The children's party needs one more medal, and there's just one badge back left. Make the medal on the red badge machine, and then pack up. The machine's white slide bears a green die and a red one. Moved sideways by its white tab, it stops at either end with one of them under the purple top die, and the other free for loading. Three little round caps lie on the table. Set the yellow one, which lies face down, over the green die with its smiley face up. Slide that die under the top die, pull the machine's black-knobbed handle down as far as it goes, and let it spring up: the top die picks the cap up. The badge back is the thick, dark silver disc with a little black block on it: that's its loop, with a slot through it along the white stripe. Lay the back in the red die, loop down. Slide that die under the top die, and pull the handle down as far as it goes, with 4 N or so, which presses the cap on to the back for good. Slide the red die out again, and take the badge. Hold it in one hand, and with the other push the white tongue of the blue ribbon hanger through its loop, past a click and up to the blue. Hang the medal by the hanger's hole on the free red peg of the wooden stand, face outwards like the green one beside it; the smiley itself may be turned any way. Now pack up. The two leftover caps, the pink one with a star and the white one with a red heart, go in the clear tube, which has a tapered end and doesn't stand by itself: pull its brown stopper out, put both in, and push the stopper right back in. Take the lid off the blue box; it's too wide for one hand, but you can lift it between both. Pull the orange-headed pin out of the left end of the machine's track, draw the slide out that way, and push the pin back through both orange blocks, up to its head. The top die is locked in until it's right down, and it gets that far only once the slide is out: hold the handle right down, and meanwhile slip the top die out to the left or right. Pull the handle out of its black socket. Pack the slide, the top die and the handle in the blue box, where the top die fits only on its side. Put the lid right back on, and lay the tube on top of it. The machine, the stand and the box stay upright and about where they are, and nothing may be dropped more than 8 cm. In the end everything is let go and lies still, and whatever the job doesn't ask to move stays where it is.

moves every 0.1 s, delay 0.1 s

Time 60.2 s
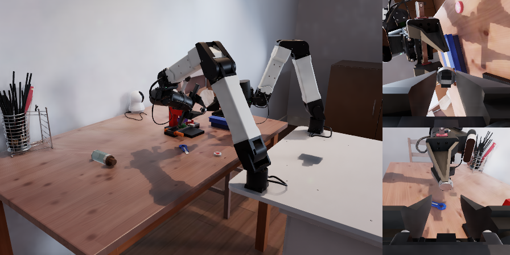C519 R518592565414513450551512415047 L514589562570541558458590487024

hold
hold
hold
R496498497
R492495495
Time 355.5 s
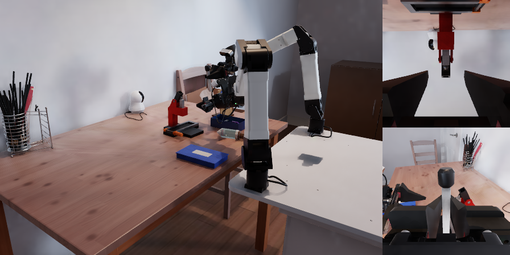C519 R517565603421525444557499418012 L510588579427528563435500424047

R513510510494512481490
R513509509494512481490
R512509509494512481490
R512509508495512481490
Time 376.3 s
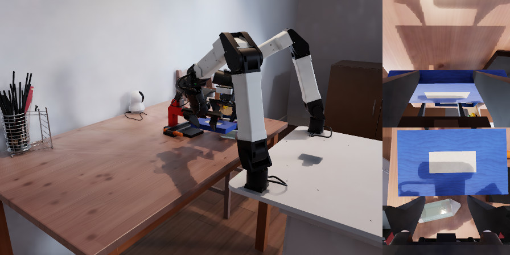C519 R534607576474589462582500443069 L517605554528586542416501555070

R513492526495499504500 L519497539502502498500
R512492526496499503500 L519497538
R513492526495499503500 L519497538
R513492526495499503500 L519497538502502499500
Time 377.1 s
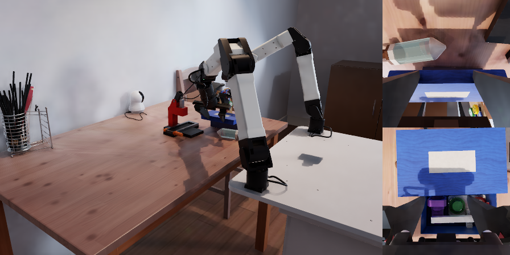C519 R546607604472589464580500440069 L529605584530586542418501558070

R512491520494499503500 L517498533
R508492511494499503500 L513499524501501499500
R506493506494498503500 L511499519
R505494504493498503500 L510499518
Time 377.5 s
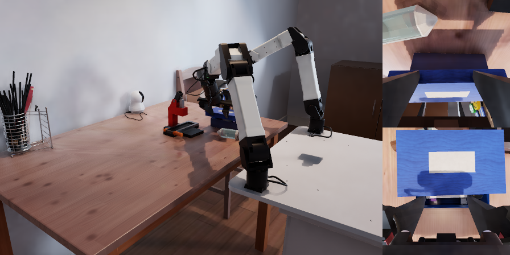C519 R550606613471589465580502439069 L533605593531585542419501558070

R505494504493499502500 L510499517
R504494501493499502500 L509499514500502500500
R503494499494499502500 L508500512
R502494497494499502500 L507500510
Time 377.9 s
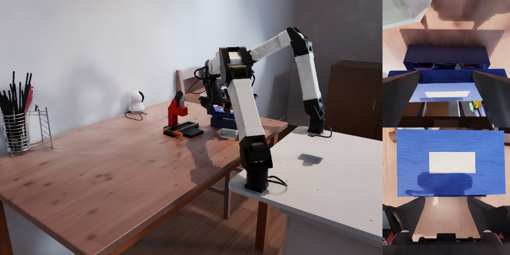C519 R552606618471589464580502440069 L535605598532585541419501559070

R501497495493499503500 L506503507
R501500494493500503500 L506505506
R500502493494500502500 L506507506
R499501494495500502500 L504507506
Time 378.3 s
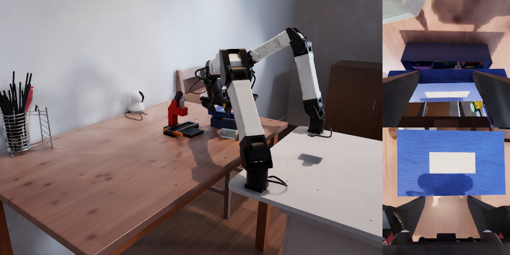C519 R553607620471588463580501439069 L536606599532586541419502559070

R499499493495499503500 L504504506
R499497493495499503500 L504502506
R499496492494499502500 L504500505
R499495492494500502500 L504500505
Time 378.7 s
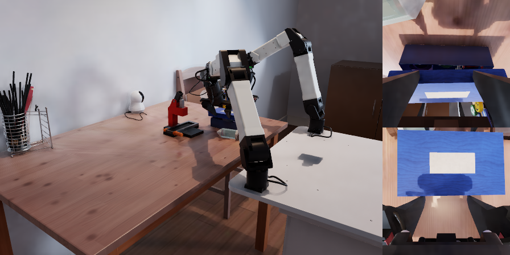C519 R553608620471588464580502440069 L536607600532586540419502559070

R499495492494500502500 L504500504
R499494491494500502500 L504499504
R498494491495499502500 L503500504
R497495491495499502500 L502500503
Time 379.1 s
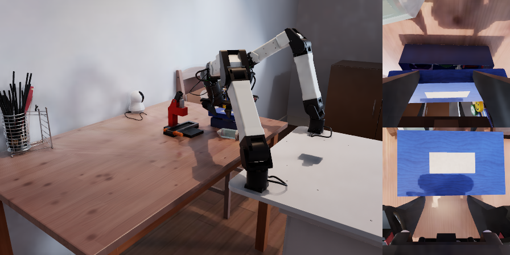C519 R554608620471588463579501439069 L536607600532586541419502559070

R497495491495499502500 L502499503
R498495492495500502500 L502499503
R497495492495500502500 L502499503
R498499490495500502500 L503502502
R499502489495500502500 L504505501
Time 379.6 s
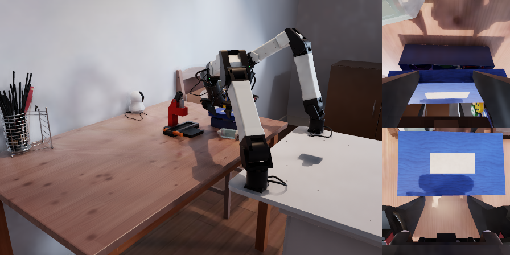C519 R554608620471588463580501440069 L536608600532586540419502559070

R498504490495500502500 L503506501
R497504492496500503500 L502504503503501500500
R497505492496500502500 L502504504503501500500
R497506492496500502500 L502504504
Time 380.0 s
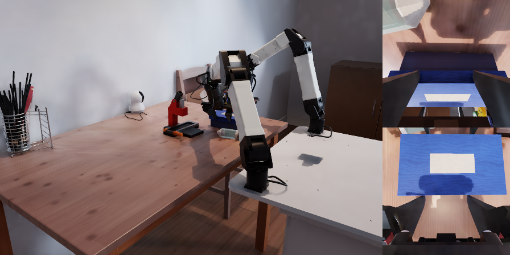C519 R554611619470588463580501440069 L537612599532586540420502560070

R497503492496500502500 L502501504
R497503492496500502500 L502502504
R497503492495500501500 L502504504
R497502492495500501500 L502503504
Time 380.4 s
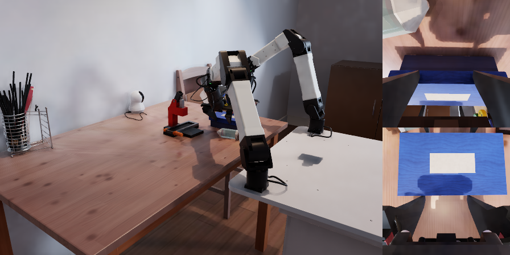C519 R554614619470588463580501440069 L537614599532586540420502560070

R497502492496500502500 L502503504
R497503492496500502500 L502504504
R497502493496500502500 L502503504
R497499493495500502500 L502501504
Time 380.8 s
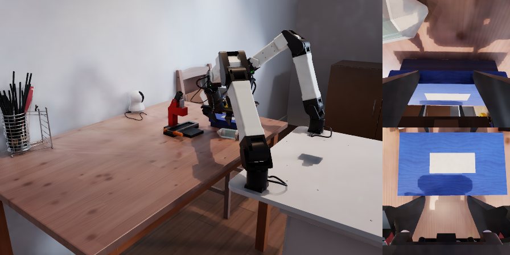C519 R554615619470588463580501440069 L537615599532586540420502560070

R497497492495500502500 L502499504
R497497492495500502500 L502498504
R497497492496500502500 L502498504
R497497492496500502500 L502498504
R497497492495500502500 L502499504
R497497492495500501500 L502499504
R499497495496500501500 L500498502
R501497497496500502500 L498499499
R502497498496500502500 L498499498
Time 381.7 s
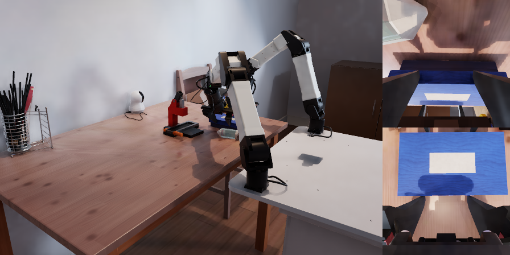C519 R554616619470588462580501439069 L537616599532586540420501560070

R503498500497499501500 L496499496
R505499503 L494499494
R506500504 L493499493
R507502504 L493500494
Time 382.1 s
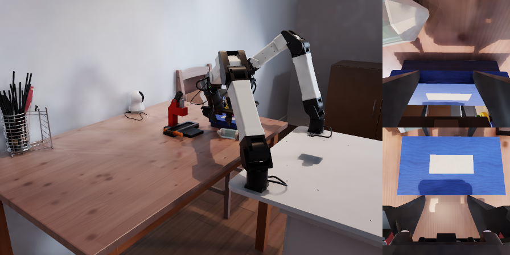C519 R554614620467585459580502440069 L537615599534584542420502561070

R507503504 L492501495
R507503504501500497500 L491501495
R507504503501500497500 L491501495499499502500
R507504503501500497500 L491501495499499502500
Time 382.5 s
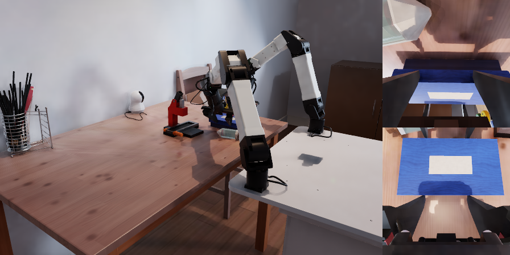C519 R554614620466584458580502440069 L537615598535584542421502561070

R508504504502500496500 L491502496498498502500
R507504504502500496500 L492502497498498502500
R506504503502500497500 L494502497498498502500
R504503503 L496502498
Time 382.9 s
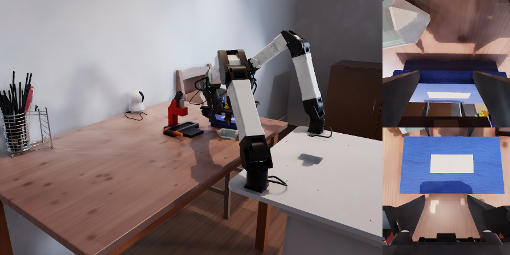C519 R555615620468585458580501440069 L536615598534584542420502560070

R503502502 L498501499
R502500501
R501500501
hold
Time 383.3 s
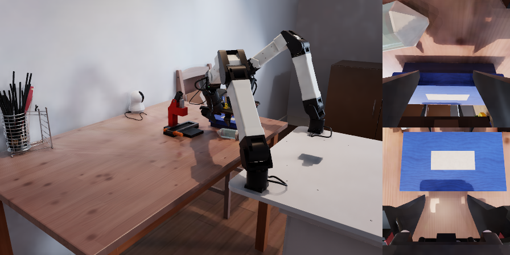C519 R555615620469586459580501440069 L535615597533585542420501560070

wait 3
R501491500 L499492499
R501483501 L499484499
R501471500500501499500 L498469496
R502464498499503497500 L498461492502500500500
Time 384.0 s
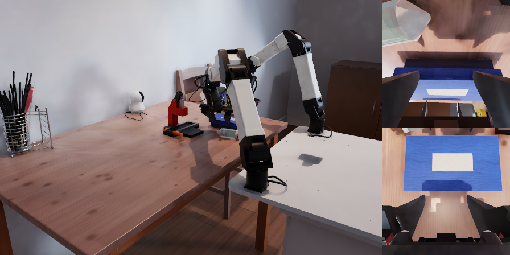C519 R556611621469586459580501440069 L535611597532585542420501560070

R501470492498506493500 L499463482503499500500
R499480487498508491500 L501469477504499499500
R499487485498509489500 L502474476504498499500
R498487486498511489500 L502475475506498498500
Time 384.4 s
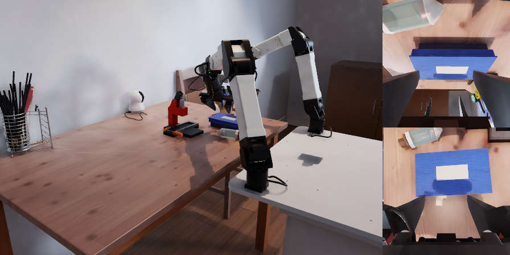C519 R555601618473588460576494435069 L534598590531584545419499558070

R497487486499511490500 L502476474507498498500
R497488486499511490500 L502477474507499498500
R496489486500512490500 L502480472508498499500
R496491485500512490500 L503484469508498499500
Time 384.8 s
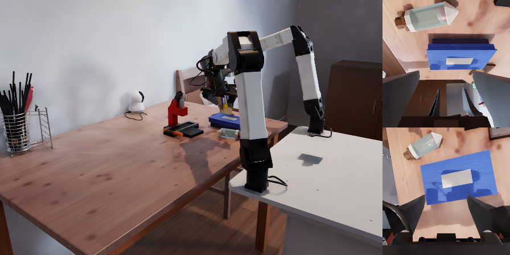C519 R554596613480591463566484426069 L535589578531580552417496556070

R496491485500512491500 L503485469509498499500
R496492486501512491500 L504489469509498499500
R496493486502513491500 L504492468509498499500
R495494486502513491500 L503493468510498500500
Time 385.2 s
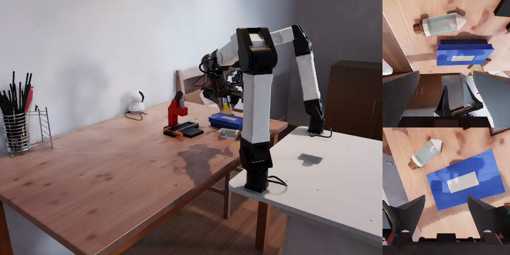C519 R552593607486593467552478417069 L536585562528574561415490551070

R495495486502513492500 L503493467510498500500
R495497486502513492500 L503493467510498500500
R495499485502513492500 L504494467509499500500
R494500485503513493500 L504492467509499500500
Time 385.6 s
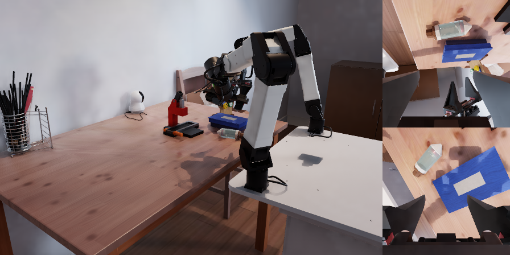C519 R551591602491595471537476410069 L537583548525567570413485546070

R494500486504513493500 L504491466509499501500
R494500487504514493500 L504490466509499501500
R493503483505516493500 L504494479506500501500
R492505480506519493500 L503497493
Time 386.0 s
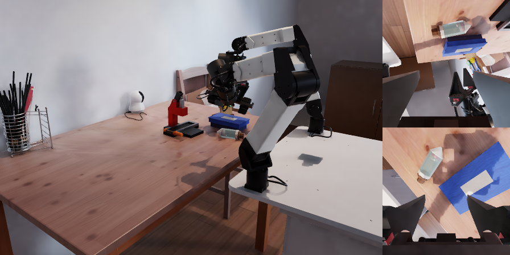C519 R549591596496597477520478404069 L537580536522560577411479541070

R490507478507520494500
R489509479507521494500 L502498501
R488512480508521496500 L502498501
R488514480508522497500 L501498501
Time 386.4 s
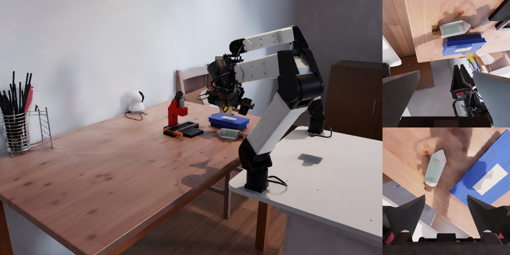C519 R547594588501599485499485401069 L537581536522560577411479541070

R488516479508522498500
R489519479509522499500
R490522483508519500500
R490521488506515501500
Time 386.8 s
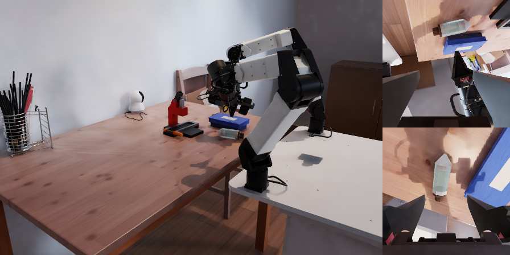C519 R544601578502600495472496404069 L537580536523559577412479542070

R491518493505512502500
R493515497504507502500
R495514500502503502500
R496513502
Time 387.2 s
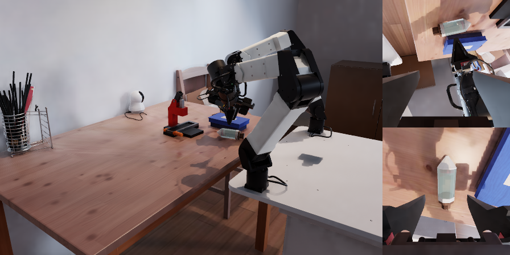C519 R543607576502600498464499407069 L537580536523559577412479542070

R495511502
R495509502
R496509502
R496509502
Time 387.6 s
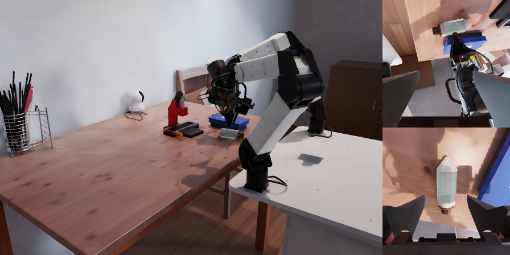C519 R543610576502600498464499407069 L537580536523559577412479542070

R496509501
R496506502
R496503502
R496502502
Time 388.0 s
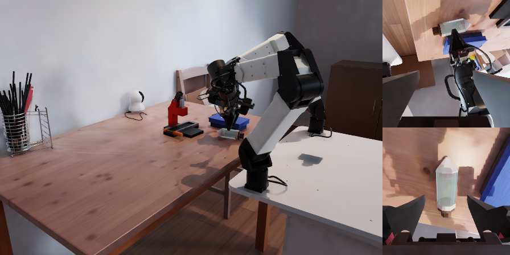C519 R543612576502600498464499407069 L537580536523559577412479542070

R497502502
R497501502
R497501501
R498501502
R498501501
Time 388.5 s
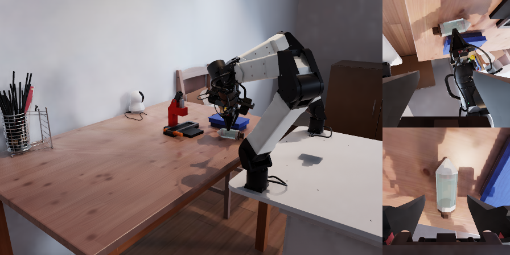C519 R542613576501600499464499407069 L537580536523559577412479542070

hold
hold
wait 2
R500507500
R500513500
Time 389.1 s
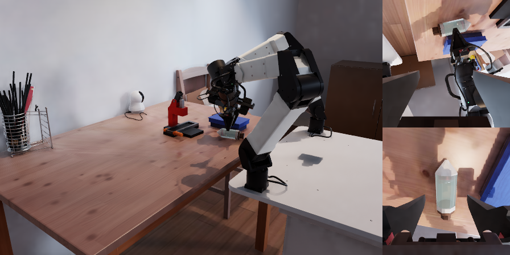C519 R542613576500600499463500407069 L537580536523559577412479542070

R500516500
R499513500
R499507500
R500506500
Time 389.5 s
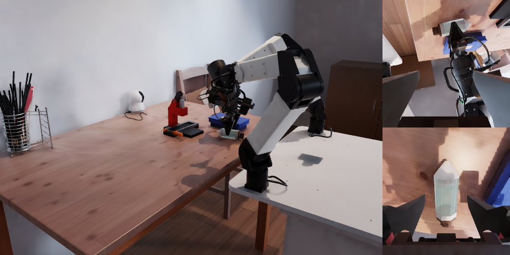C519 R542618576501600499463500407069 L537580536523559577412479542070

R500507500
R500509500
R500508500
R500508500
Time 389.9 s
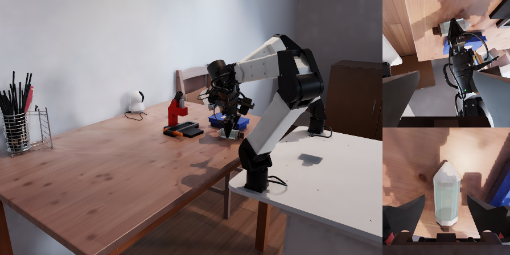C519 R542621576500600499463500407069 L537580536523559577412479542070

R500505501
R501503501501500499460
R501501501501500499460
R501500500500500500460
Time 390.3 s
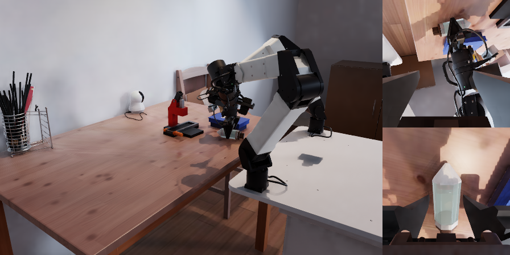C519 R542622576500600500463500407046 L537580536523559577412479542070

R501500499500500500463
R501500499500500500464
R501500500500500500464
hold
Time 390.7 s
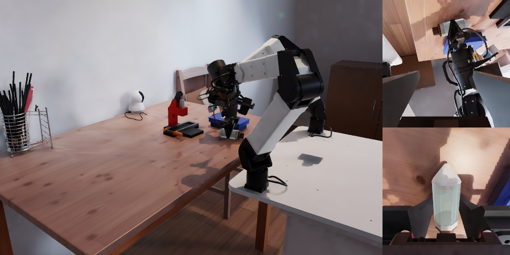C519 R542622576500600500463500407037 L537580536523559577412479542070

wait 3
R501489499
R501479500
R501463507500502500490
R500453515500504501490
R504453527500507500490
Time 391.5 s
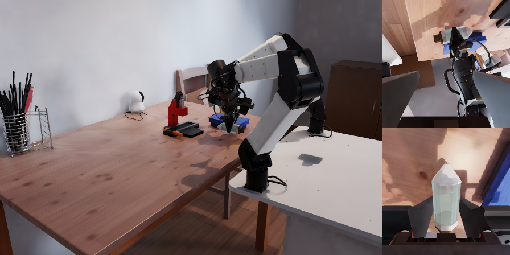C519 R542612578500600500461500408037 L537580536523559577412479542070

R506457534500508499490
R507468537500508499490
R506476536500507500490
R505482531500506500490
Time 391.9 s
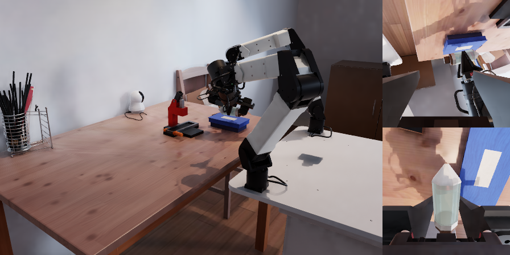C519 R543600590501600500452500412037 L537580536523559577412478542070

R504491533500506500490
R503498535500507501490
R503501533500506501490
R501507524500504501490
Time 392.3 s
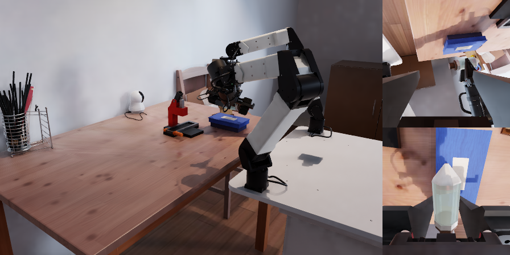C519 R545598602502600500443501418037 L537580536523559577412478542070

R499512517500502501490
R498514513500502501490
R497509509
R497507505
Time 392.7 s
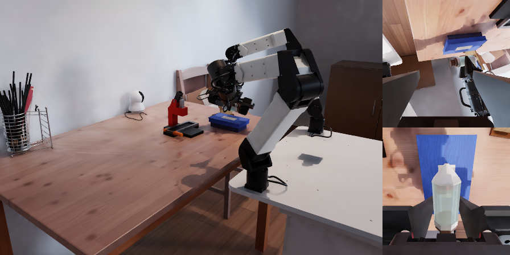C519 R546602608502600499439501420037 L537580536523559577412478542070

R497508502
R498508502
R497507502
R497507502
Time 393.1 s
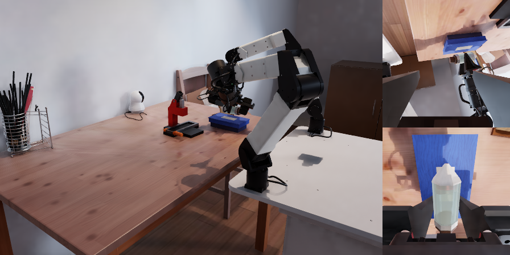C519 R546605608502600499439501421037 L537580536523559577412478542070

R497507502
R497507502
R497504502
R498501502
